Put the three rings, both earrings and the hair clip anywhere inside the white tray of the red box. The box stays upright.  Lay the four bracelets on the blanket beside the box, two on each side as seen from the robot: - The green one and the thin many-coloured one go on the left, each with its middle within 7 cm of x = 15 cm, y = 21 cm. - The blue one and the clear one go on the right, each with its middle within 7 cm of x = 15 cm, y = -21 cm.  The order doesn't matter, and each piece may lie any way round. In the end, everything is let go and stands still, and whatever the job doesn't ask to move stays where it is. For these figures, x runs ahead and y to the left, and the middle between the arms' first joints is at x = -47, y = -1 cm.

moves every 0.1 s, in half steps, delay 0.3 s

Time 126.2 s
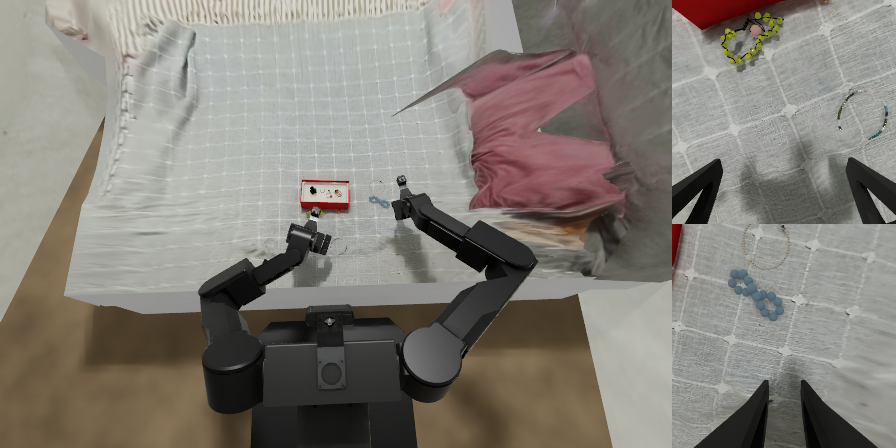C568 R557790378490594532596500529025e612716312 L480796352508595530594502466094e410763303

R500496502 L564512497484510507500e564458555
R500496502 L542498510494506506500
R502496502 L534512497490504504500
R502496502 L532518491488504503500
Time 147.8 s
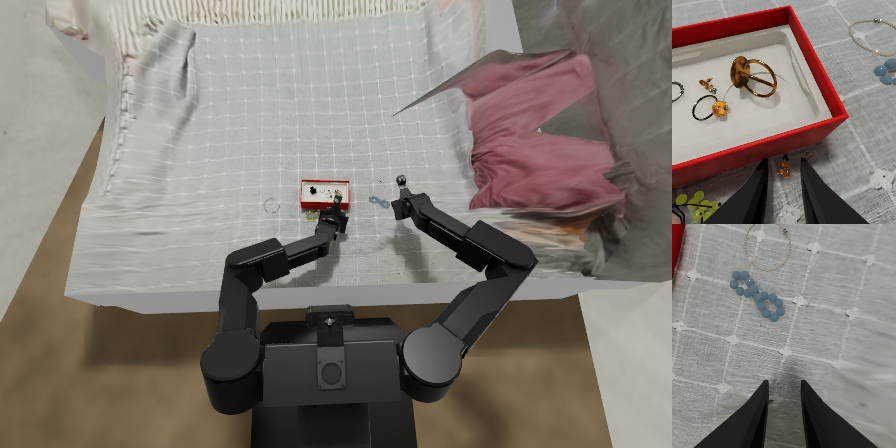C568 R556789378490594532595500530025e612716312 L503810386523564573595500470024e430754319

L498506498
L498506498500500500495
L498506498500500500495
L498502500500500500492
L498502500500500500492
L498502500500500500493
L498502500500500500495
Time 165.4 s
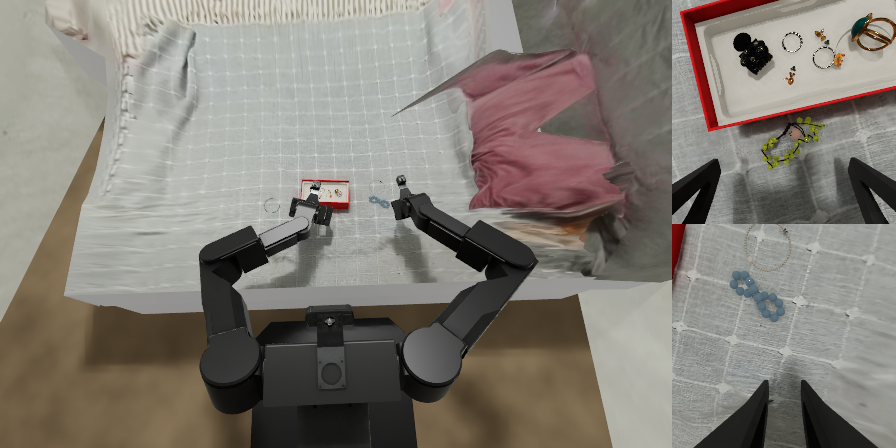C568 R556789378490594532595500530025e612716312 L479798380506590543597505478097e415743321

L506512510504472494500
L508514506504476494500
L510508502502488496500
L508504502
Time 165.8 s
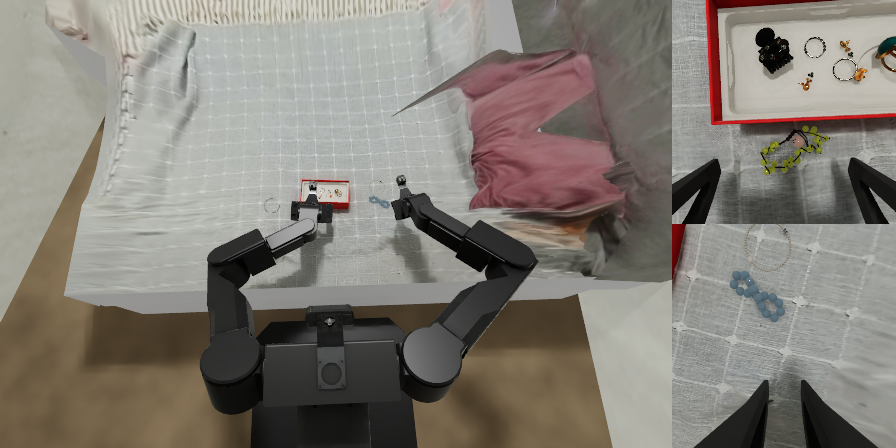C568 R556789378490594532595500530025e612716312 L479801381500589546600502496097e419748320

L504498504
L504498504
L506498504
L506498504
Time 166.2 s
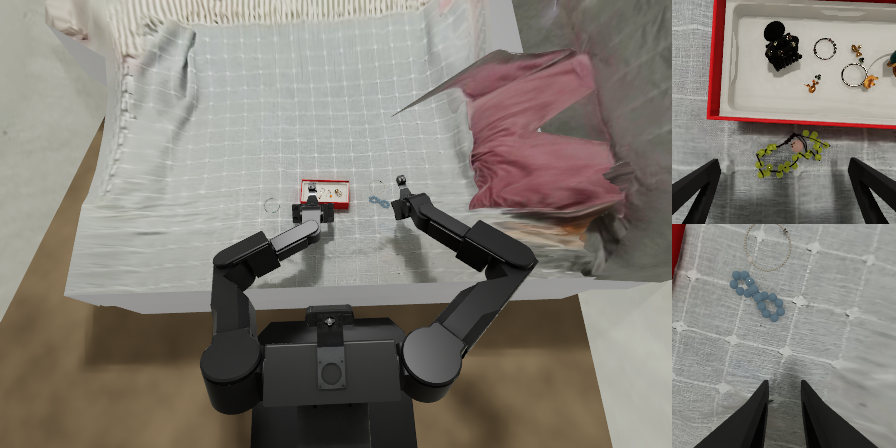C568 R556789378490594532595500530025e612716312 L480802382498588547600500504097e422751319

L506498504
L506498504
L506498504
L504498502
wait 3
L502502502504490500496
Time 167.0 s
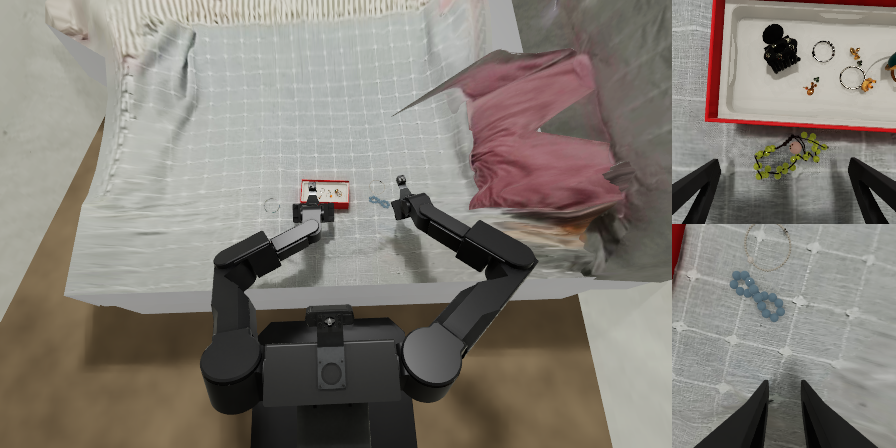C568 R556789378490594532595500530025e612716312 L480802382498588547600500504097e423751319

L502504502508480502500
L510510496510478502500
L510514494510478500500
L506516494508478500500
L502514498508476502500
L502518498504486502500
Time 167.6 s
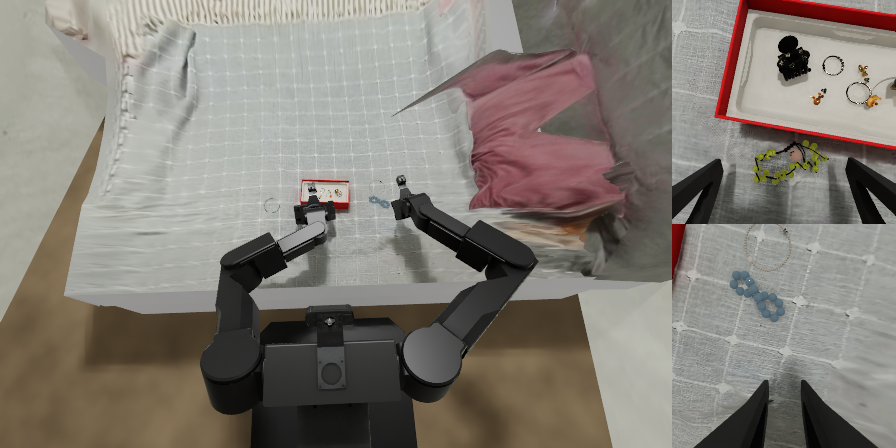C568 R556789378490594532595500530025e612716312 L480802383490585553598500518094e427753319

L504526496
L494526498e507528478
L494520498e507526480
L504524492
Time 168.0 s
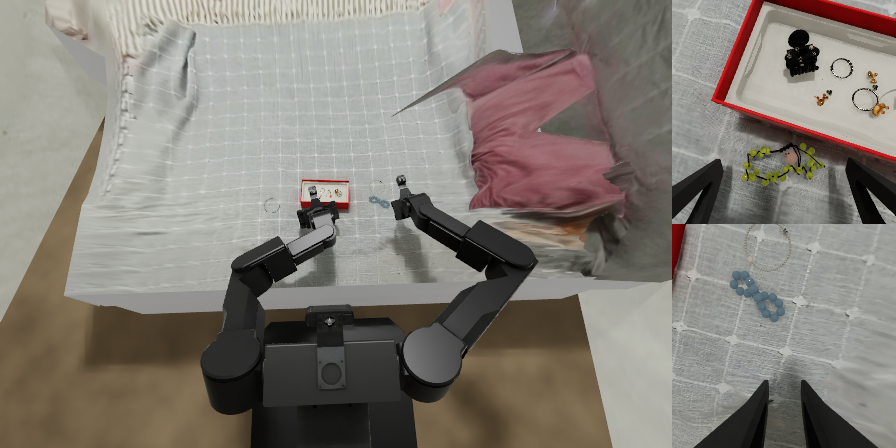C568 R556789378490594532595500530025e612716312 L481804383484582555596499529094e433758317

L504518496
L500518498
L500520498
L500516496
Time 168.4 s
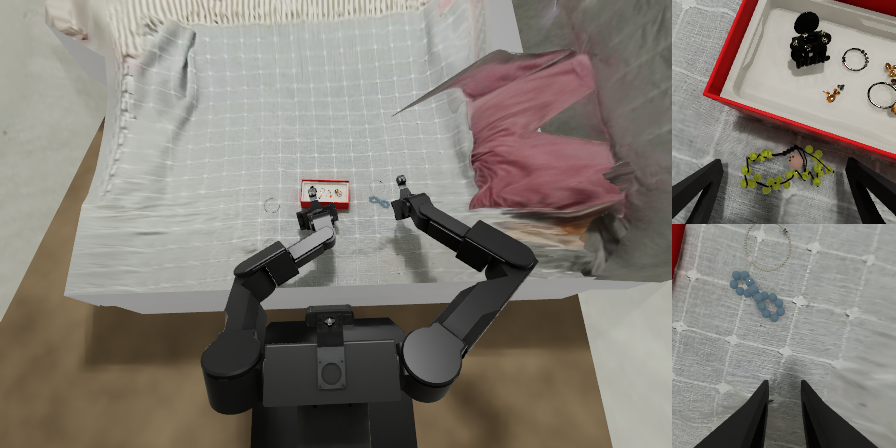C568 R556789378490594532595500530025e612716312 L481808383483582555595500530094e434762314

L502508494
L502504496
hold
L502502498
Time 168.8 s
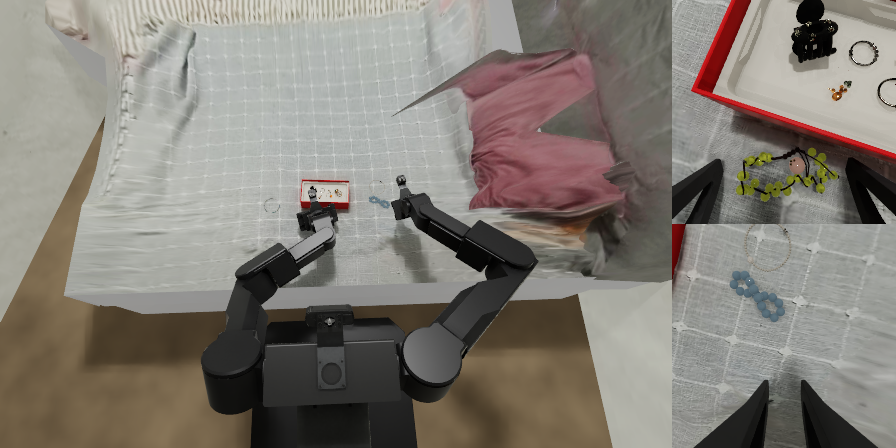C568 R556789378490594532595500530025e612716312 L480810383482581555595500530094e435763313

hold
L502502498
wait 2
L502504496
L502506494
L502506494500500498495
L502504494500500498495
L504502496500500500492
L504502496500500500492
L504502496500502500492
L502502496500502500492
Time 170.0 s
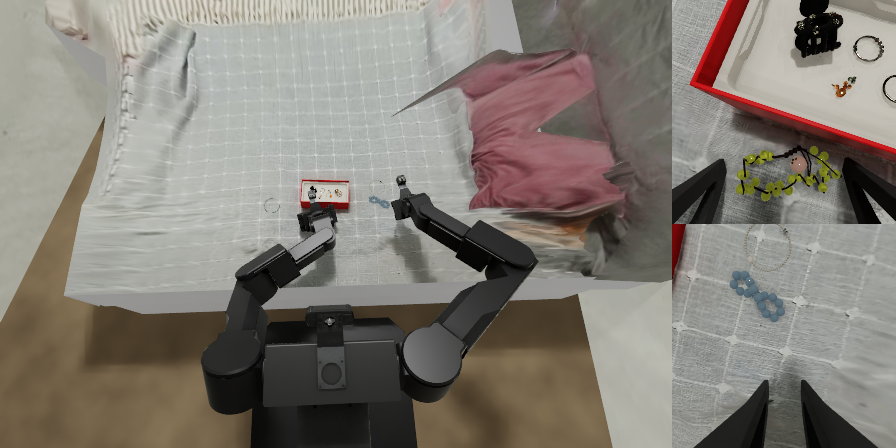C568 R556789378490594532595500530025e612716312 L480811382483582555595500531088e435764313

L500502496500500500492
L500502496500500500492
L500502498500502500492
L502502496500502500492
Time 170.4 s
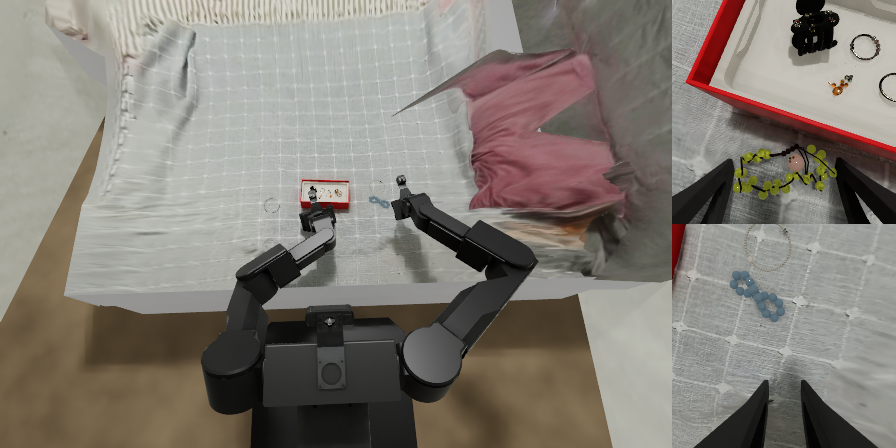C568 R556789378490594532595500530025e612716312 L481811382483582555595499530075e435764313

L500502496500500500492
L500502496500500500492
L500502496500500500492
L500502496500502500495
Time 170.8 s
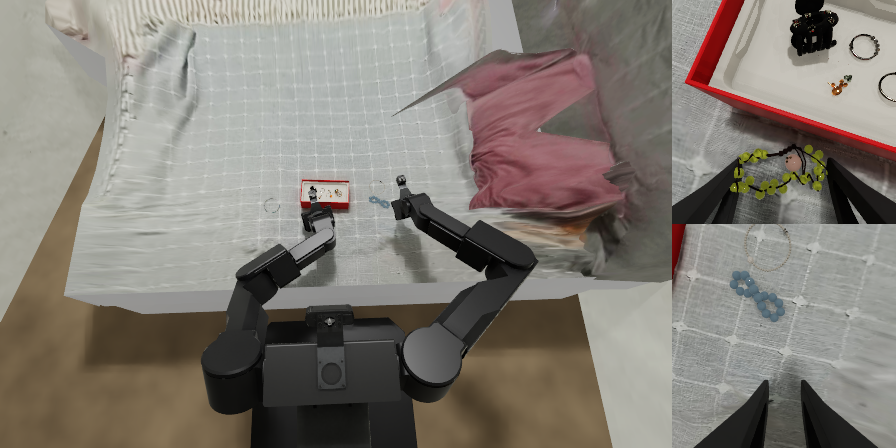C568 R556789378490594532595500530025e612716312 L481811382483582555595499530063e435764313

L500502496500502500495
L500502496498500500506
L498502498
hold
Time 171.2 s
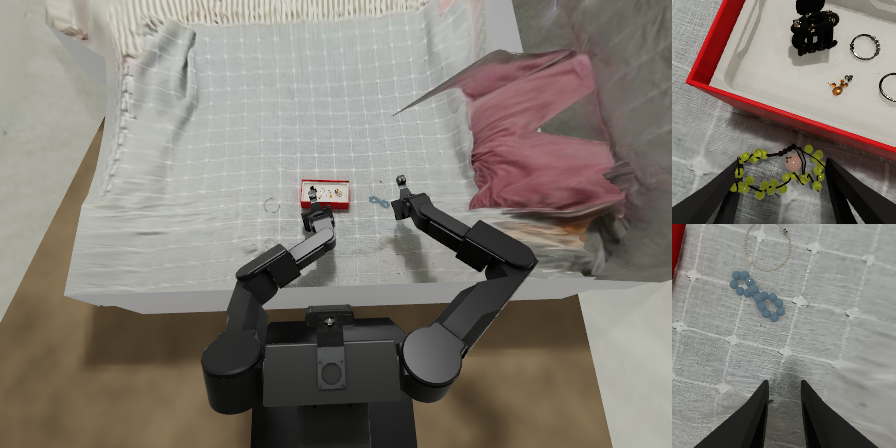C568 R556789378490594532595500530025e612716312 L481811382483582555595499530062e435764313

hold
L500476498
L500452498
L502418504506512502500
L493386516510520502500
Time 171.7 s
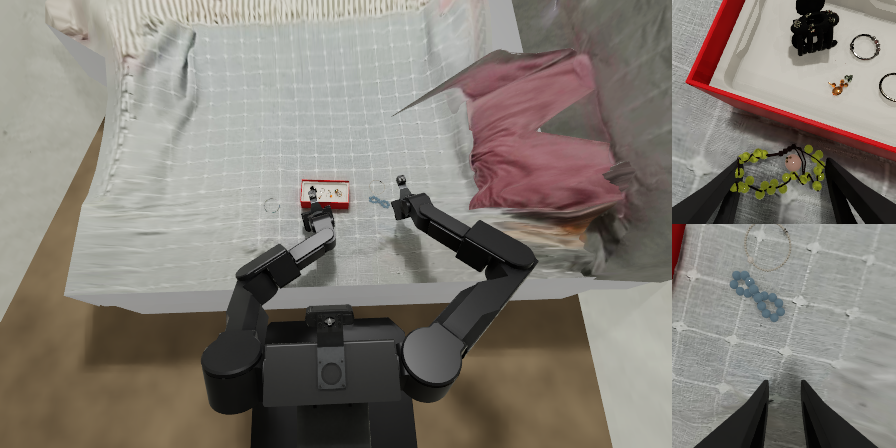C568 R556789378490594532595500530025e612716312 L481811382483582554595500531062e435763314

L477370525510522500500
L471372527510524500500e433432525
L453416532508522502500e432464501
L438464535504516498500
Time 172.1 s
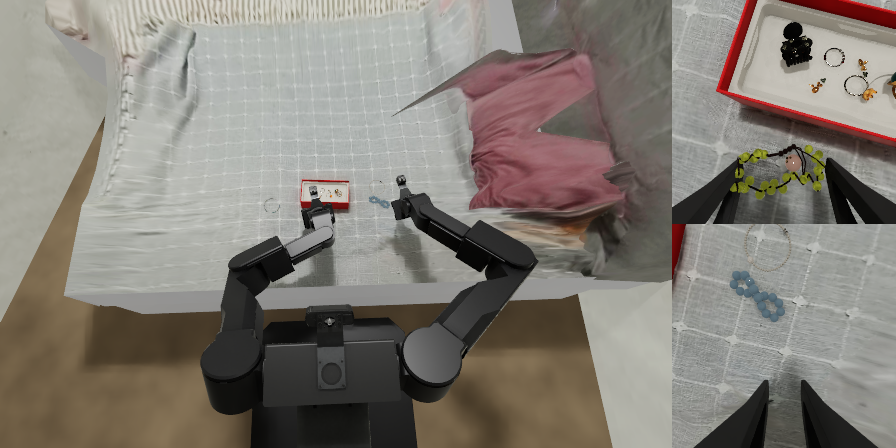C568 R556789378490594532595500530025e612716312 L482798380487584552597500524062e430755318

L424486539502510500500
L420504539504508500500
L424520537502510500500
L419536532498508502500
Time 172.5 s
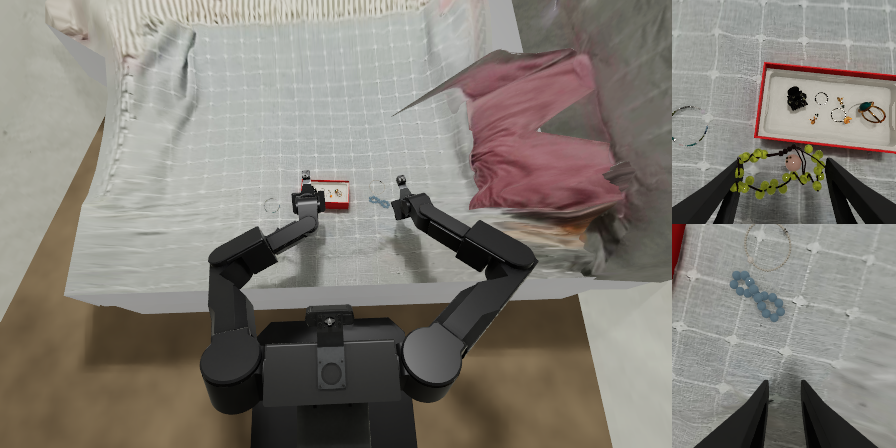C568 R556789378490594532595500530025e612716312 L474784387496583556600500508062e418747320

L435526521
L437524523500500502500
L443530530502510502500
L417542532498508504500
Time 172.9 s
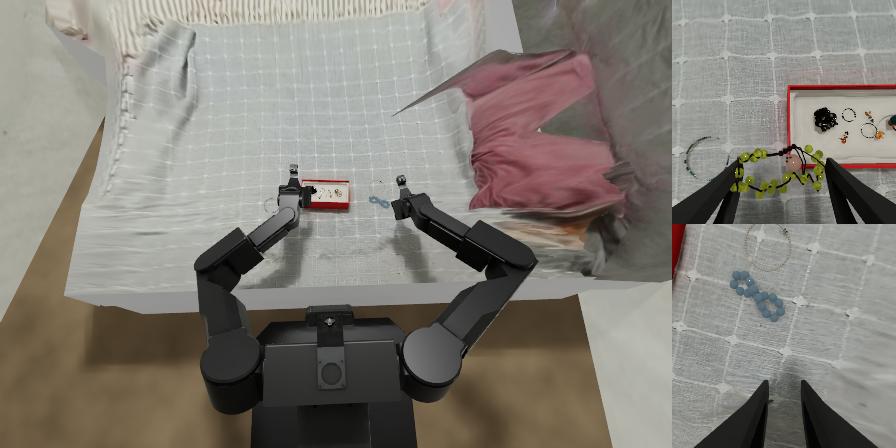C568 R556789378490594532595500530025e612716312 L464787394502582557600499498062e409747316

L423534521
L429530521498498504500
L443534528502508500500
L427542531500508502500
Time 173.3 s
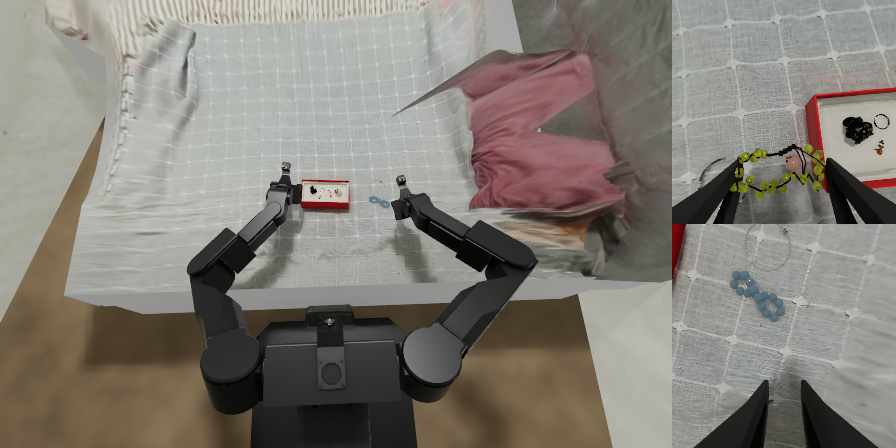C568 R556789378490594532595500530025e612716312 L456792399507582557599499490062e405747313

L425532521
L437528515498498504500
L461528514500504502500
L459530514500502502500
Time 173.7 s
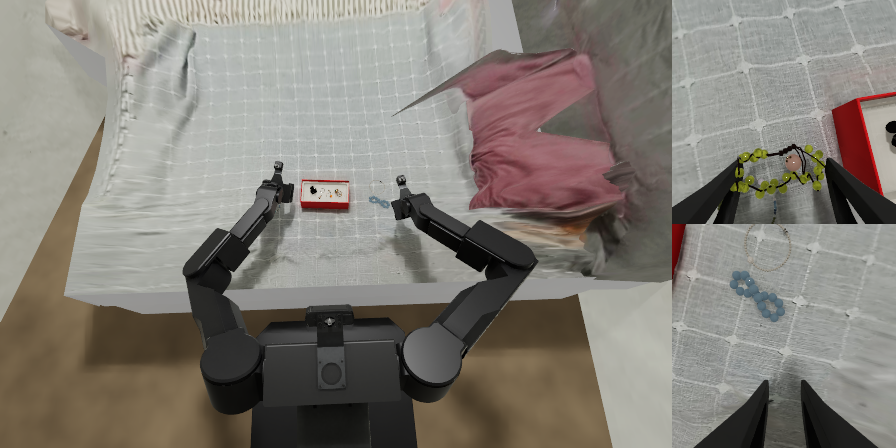C568 R556789378490594532595500530025e612716312 L449799403511582556598498483062e403746312

L463526512500502502500e502506498
L472520509
L480512509500498500500
L496520500
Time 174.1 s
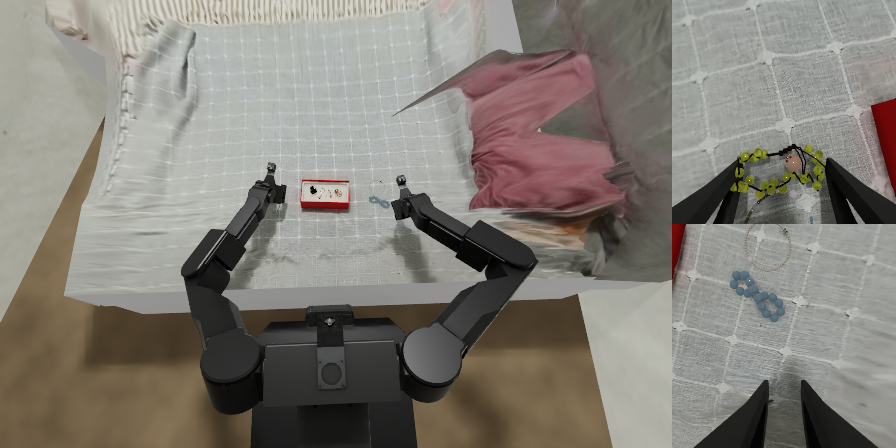C568 R556789378490594532595500530025e612716312 L442805405513582556598499479062e402746312

L498518500
L498520500
L498520498
L500518496
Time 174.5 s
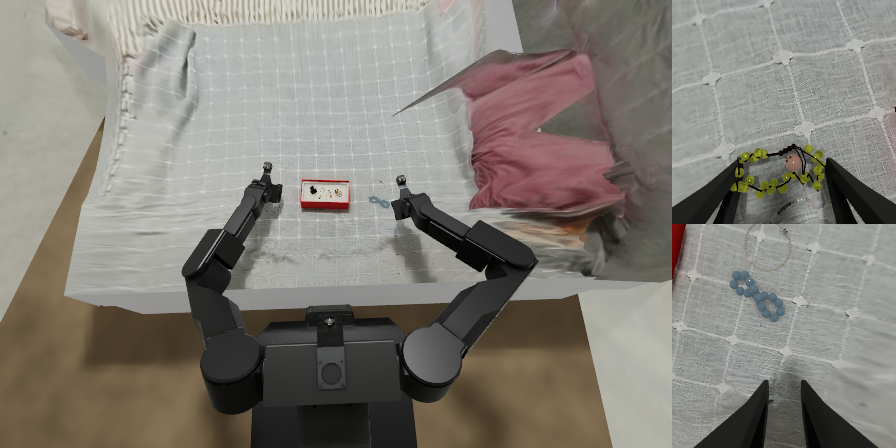C568 R556789378490594532595500530025e612716312 L439806407513582556598499479062e402746312

L500514496
L500510498500502502523
L500508498500502502523
L500506498500500502516
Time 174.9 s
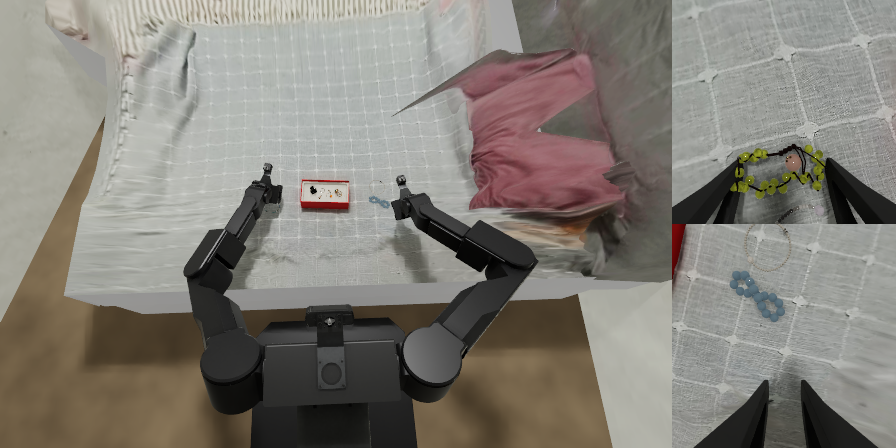C568 R556789378490594532595500530025e612716312 L439808407513582556598499479062e403747312

L502506498
L502506498
L502506498
L500506498
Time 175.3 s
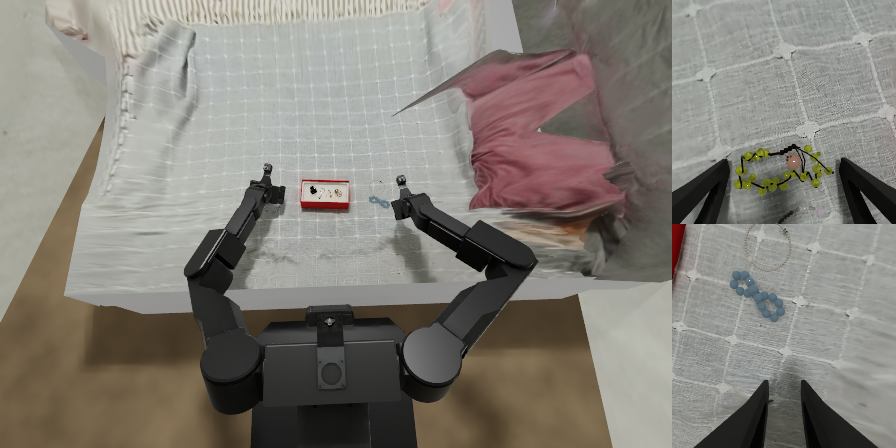C568 R556789378490594532595500530025e612716312 L439809407513582556598499479084e403747312

L498504498
L498504498
L500504498
L500504498
L500504498
L500504498
L500504498
L500504498
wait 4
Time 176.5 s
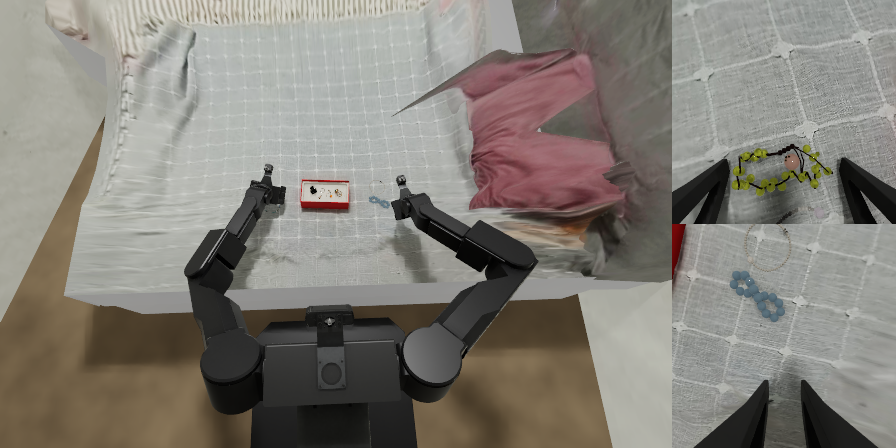C568 R556789378490594532595500530025e612716312 L439809407513582556598500479084e404747312

hold
L500466500
L500430500
L493408480506504498500
L468408457508502498500
L455428440506502498500
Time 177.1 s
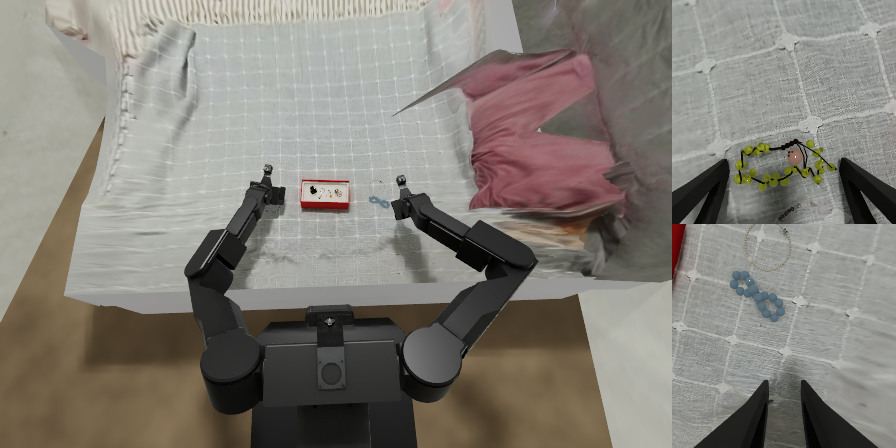C568 R556789378490594532595500530025e612716312 L439809406511584554598500480084e402747312

L467458432504504496500
L479472429502504496500
L488474457
L482468461e466500458
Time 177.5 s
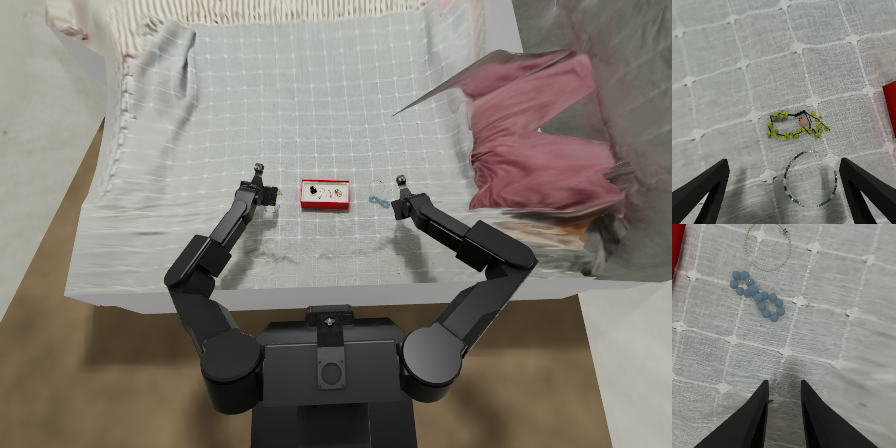C568 R556789378490594532595500530025e612716312 L433796398510582556598501480084e391744305

L476470451e462500450
L469476441
L468478453
L481472467
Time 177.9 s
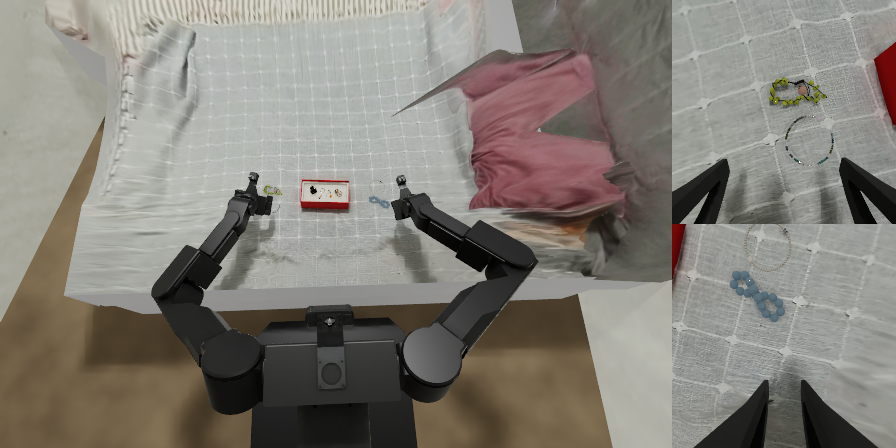C568 R556789378490594532595500530025e612716312 L430794388513582555598499479084e384745297

L489476470
L485482471
L485484475
L489484481
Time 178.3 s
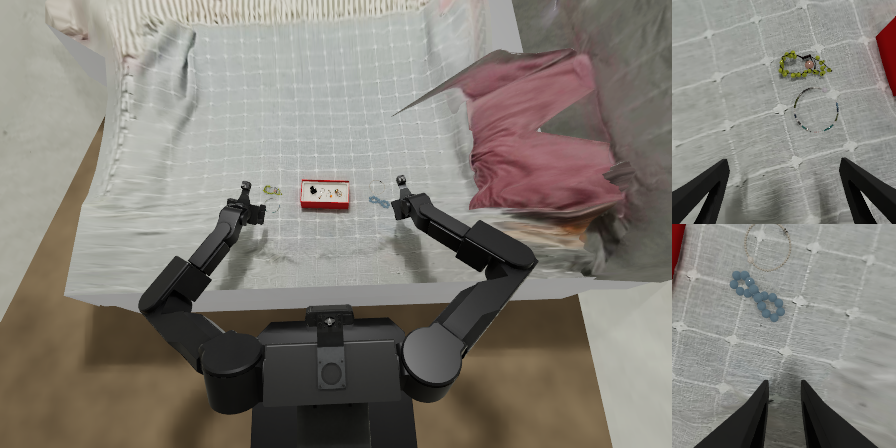C568 R556789378490594532595500530025e612716312 L426792380512582556598500479084e378744289

L491484484
L489484483
L487484483
L487484483
